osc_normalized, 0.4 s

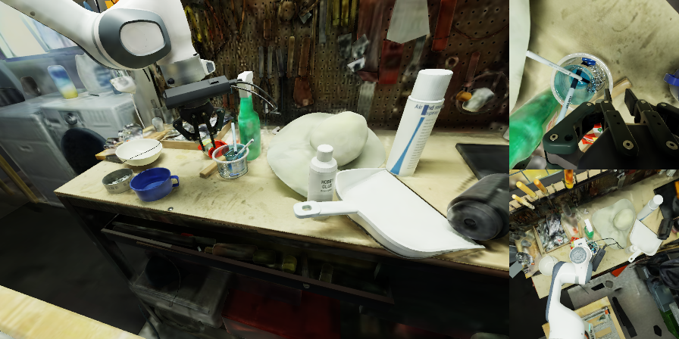R 525 -283 108, 5 -6 -100, -60 79 -8, 26. Camera 63 -571 365, 79 27 -55, 27 -96 -8

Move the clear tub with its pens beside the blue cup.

[0.000, 0.000, 0.000, 0.000, 0.000, 0.000, 0.40]
